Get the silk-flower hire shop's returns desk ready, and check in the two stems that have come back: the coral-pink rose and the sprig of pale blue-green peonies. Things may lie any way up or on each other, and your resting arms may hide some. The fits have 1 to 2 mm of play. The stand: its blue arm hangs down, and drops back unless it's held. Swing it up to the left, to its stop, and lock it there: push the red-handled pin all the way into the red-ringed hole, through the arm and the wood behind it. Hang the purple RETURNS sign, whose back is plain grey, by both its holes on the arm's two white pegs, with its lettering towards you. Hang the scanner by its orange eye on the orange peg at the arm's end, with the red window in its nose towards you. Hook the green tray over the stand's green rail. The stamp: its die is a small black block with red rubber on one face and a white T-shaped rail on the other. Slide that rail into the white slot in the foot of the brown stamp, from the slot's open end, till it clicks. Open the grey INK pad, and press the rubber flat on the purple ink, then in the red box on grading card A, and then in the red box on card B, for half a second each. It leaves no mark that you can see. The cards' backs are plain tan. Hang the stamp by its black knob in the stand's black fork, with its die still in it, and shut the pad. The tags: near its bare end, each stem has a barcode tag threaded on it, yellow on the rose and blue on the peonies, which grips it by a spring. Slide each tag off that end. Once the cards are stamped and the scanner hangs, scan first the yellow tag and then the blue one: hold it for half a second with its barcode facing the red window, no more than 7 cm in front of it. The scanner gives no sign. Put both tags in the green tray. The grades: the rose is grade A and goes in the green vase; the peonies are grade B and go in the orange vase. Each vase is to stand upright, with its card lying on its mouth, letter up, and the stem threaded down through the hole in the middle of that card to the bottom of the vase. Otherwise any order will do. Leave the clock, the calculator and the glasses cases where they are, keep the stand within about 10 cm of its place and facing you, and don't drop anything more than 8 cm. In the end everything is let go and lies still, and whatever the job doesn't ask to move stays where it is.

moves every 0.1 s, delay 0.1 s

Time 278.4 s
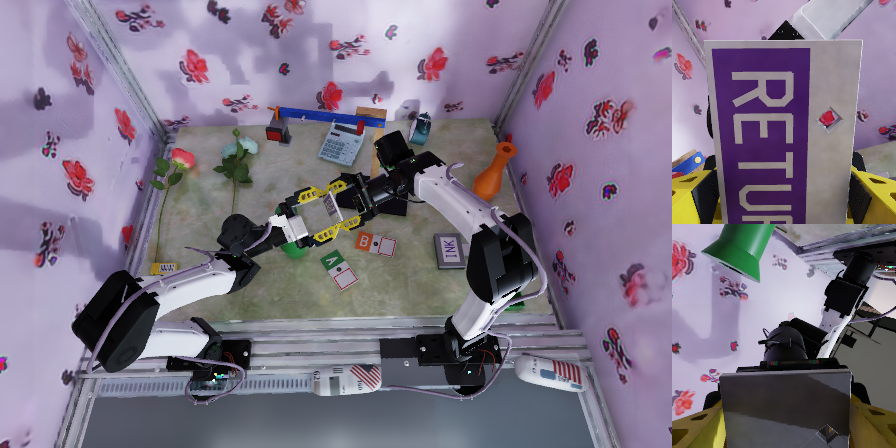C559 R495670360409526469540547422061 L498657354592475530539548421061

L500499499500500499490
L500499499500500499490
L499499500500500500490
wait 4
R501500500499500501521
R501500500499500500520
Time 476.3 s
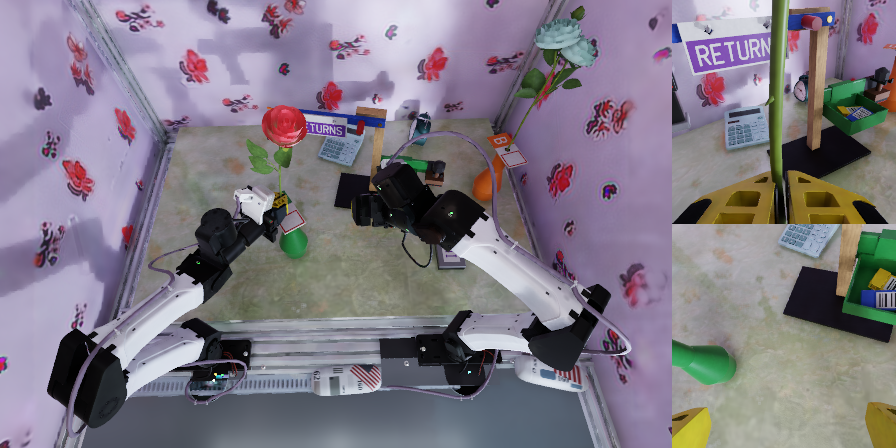C559 R520666362472571565596517523078 L470671373560509580580505440004

L499501502
L499501501
L499500501
hold
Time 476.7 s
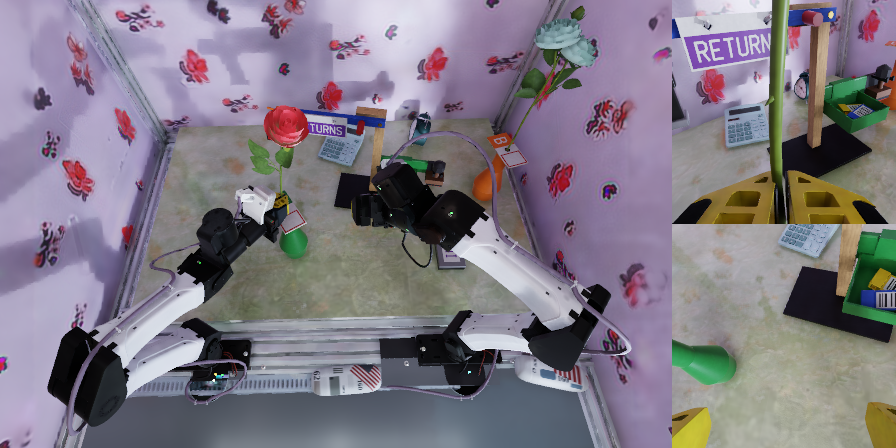C559 R520666362472571565596518522078 L470671373559509580580505441004

hold
hold
L500500500500500500540
L500500500500500500540
L500500500500500500540
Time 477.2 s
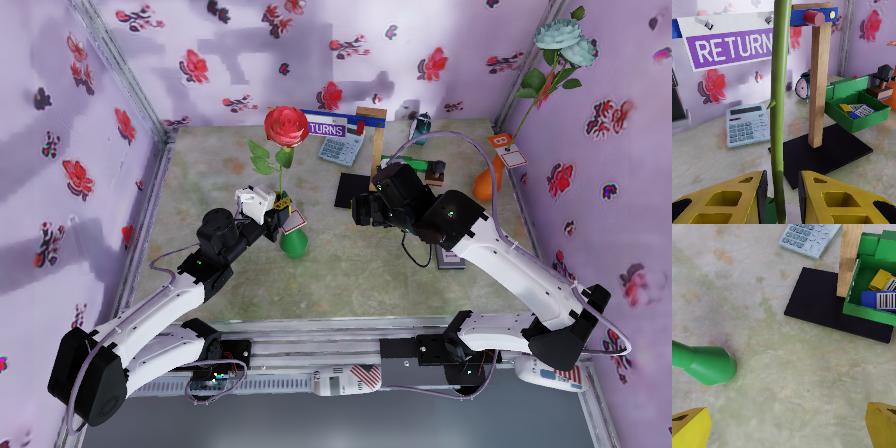C559 R520666362472571565596518523078 L470671373559509580580505441043

L500500500500500500516
L500500500500500500509
hold
hold
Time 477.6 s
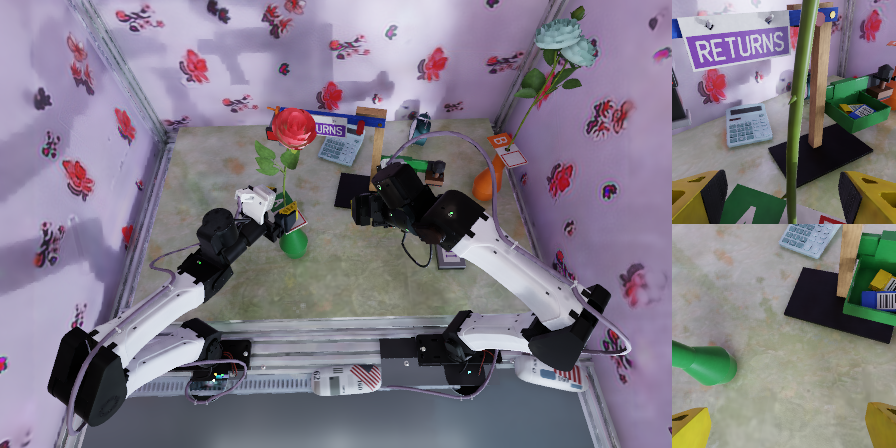C559 R520666362472571565596518523078 L470671373559509580580505441058

hold
hold
hold
hold
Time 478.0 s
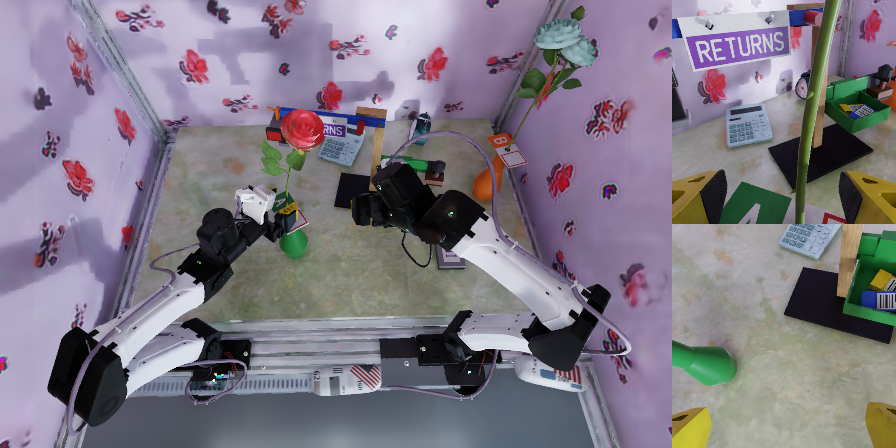C559 R520666362472571565596518523078 L470671373559509580580505441058

hold
hold
hold
hold
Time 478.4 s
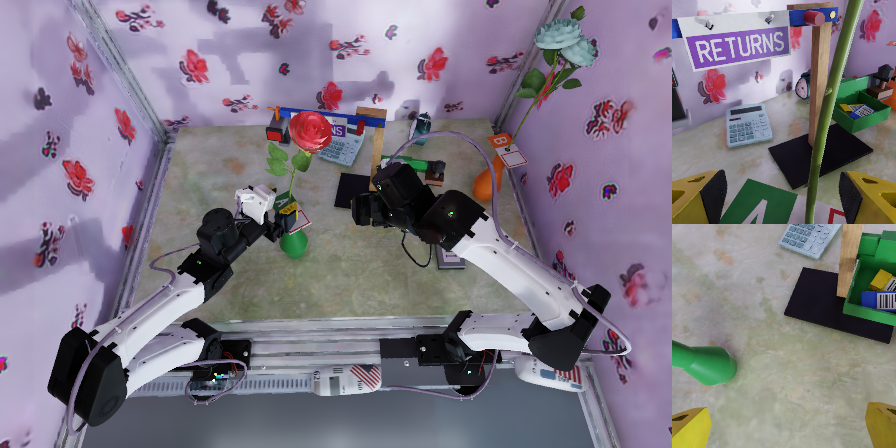C559 R520666362472571565596518523078 L470671373559509580580505441058

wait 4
L498500497
L495499494
L490498487
L484498480
L477500473
L474505470496501502500
L480512478494501503500
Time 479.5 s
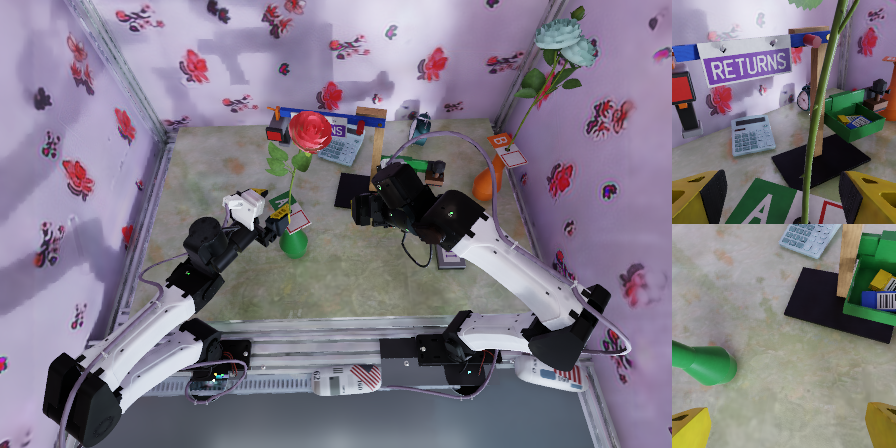C559 R520666362472571565596518523078 L463664366557501582582506443058

L484516480492503504500
L487519481491503505500
L486519481491503505500
L488515480492504504500
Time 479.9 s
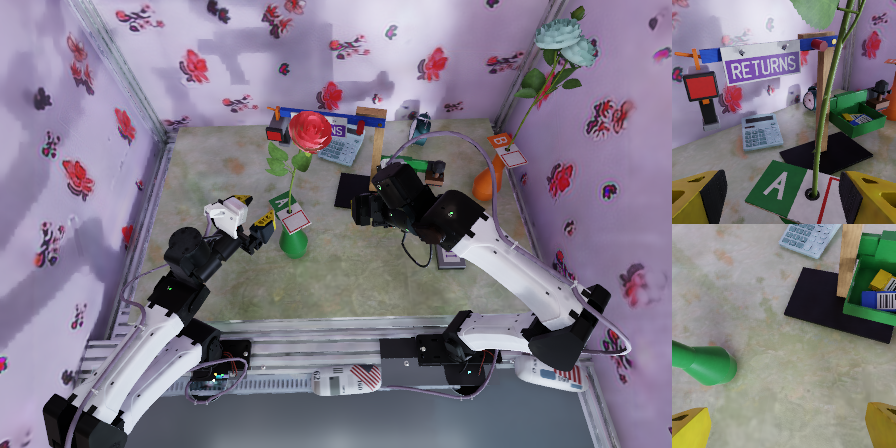C559 R520666362472571565596518523078 L457664361556503583583506444058

L491514483493504503500
L495514487493504503500
L497513488493504503500
L497510488494504502500
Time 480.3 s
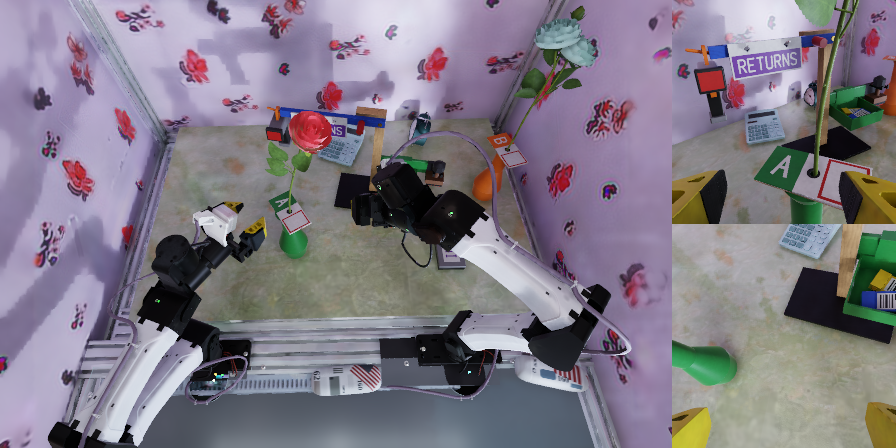C559 R520666362472571565596518523078 L454664358557504582582506443058

L496506488495503502500
L496504488496503501500
L496502488497503501500
L497501489497503501500
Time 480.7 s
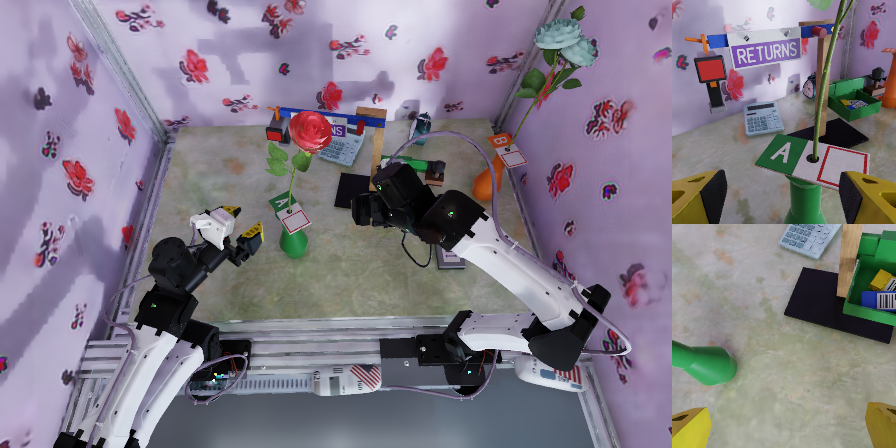C559 R520666362472571565596518523078 L452665356556506582582505443058

L499501491497503501500
L501501492497504501500
L501499493498503501500
L501498493499503500500
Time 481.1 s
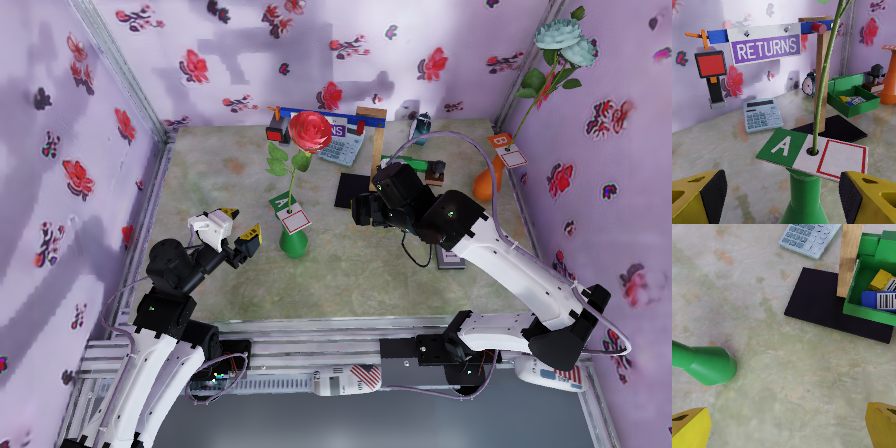C559 R520666362472571565596518523078 L451666355557508582582505443058

L501497493
L501497494
L501498496
L501499498
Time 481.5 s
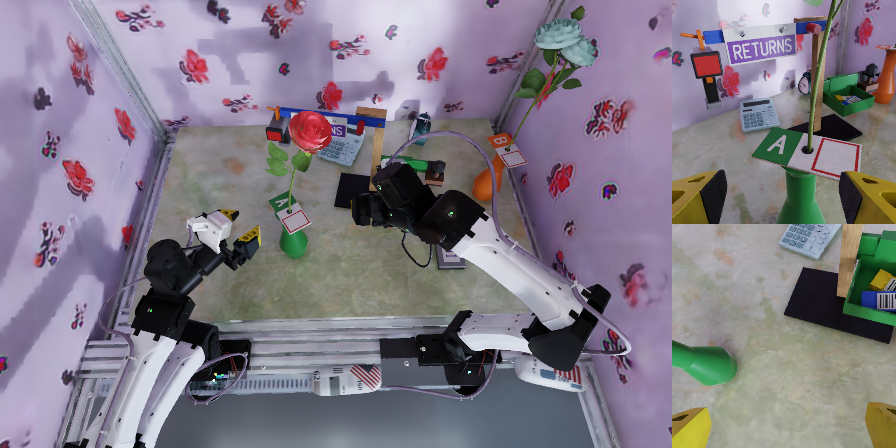C559 R520666362472571565596518523078 L452665354559508581580505441058

hold
hold
hold
hold
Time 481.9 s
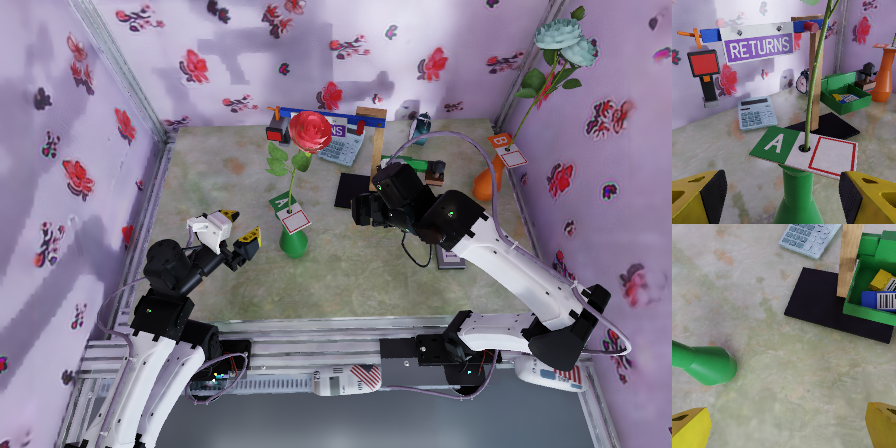C559 R520666362472571565596518523078 L452666354559508580580504440058

hold
hold
hold
hold
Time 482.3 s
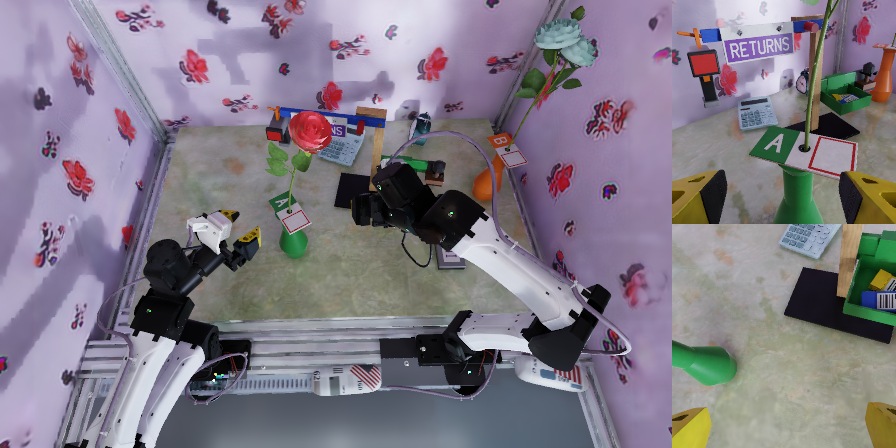C559 R520666362472571565596518523078 L452666354559508580580504440058

hold
hold
hold
hold
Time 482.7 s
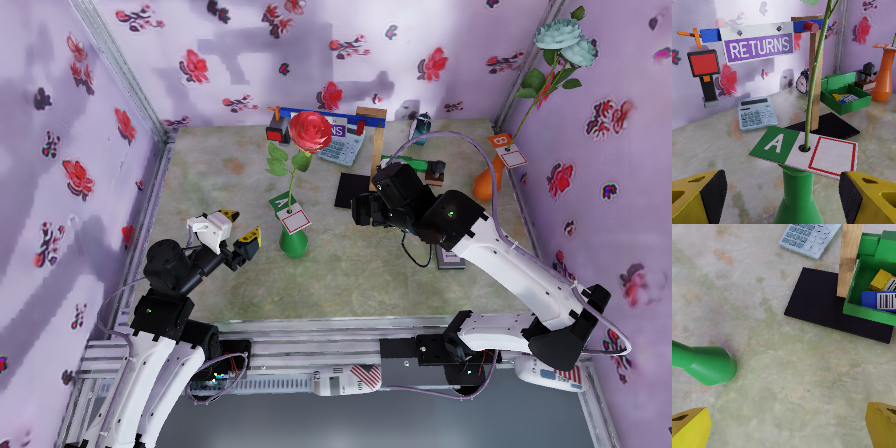C559 R520666362472571565596518523078 L452666354559508580580504440058

hold
hold
hold
hold
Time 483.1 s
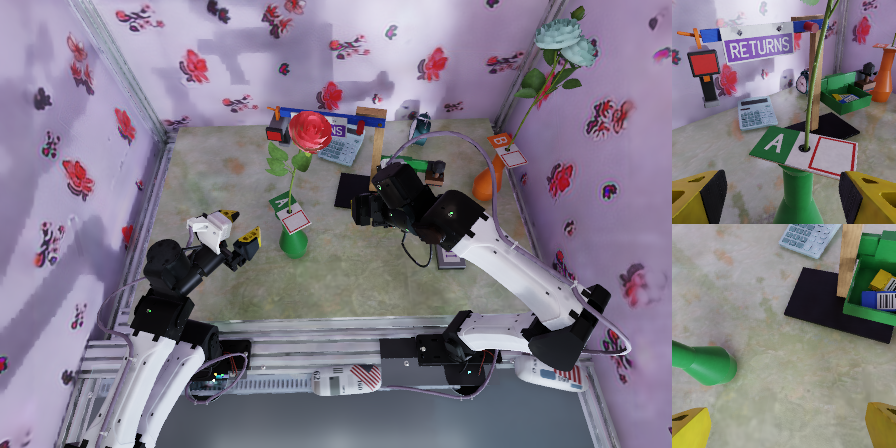C559 R520666362472571565596518523078 L452666354559508580580504440058

done
